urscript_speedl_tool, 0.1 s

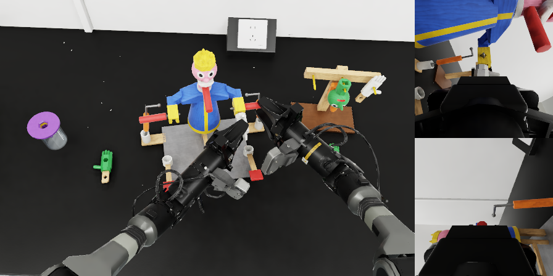R 131 651 441, -64 -4 76, -2 100 4, 31. L 77 652 381, 66 -9 74, 2 -99 -14, 49. Camera 824, 1 87 49, 100 -1 0

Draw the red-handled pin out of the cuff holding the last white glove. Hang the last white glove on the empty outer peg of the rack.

speedl(in_tool([0.003, 0.003, 0.006, 0.00, 0.00, 0.00]), a=5) # right
rq_move(167) # right
speedl(in_tool([0.002, -0.001, 0.007, 0.00, 0.00, 0.00]), a=5) # left
rq_move(106) # left
